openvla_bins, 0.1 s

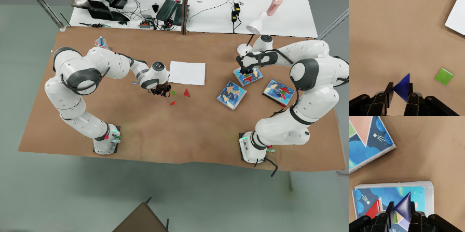R 546 -354 1270, 0 31 95, -42 -86 28, 28. L -88 -173 1227, 1 30 95, 95 -31 9, 28. Camera 1172, 0 -31 -95

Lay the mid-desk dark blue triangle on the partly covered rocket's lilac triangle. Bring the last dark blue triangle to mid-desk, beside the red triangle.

138 124 133 128 127 126 1 151 135 127 128 130 132 1
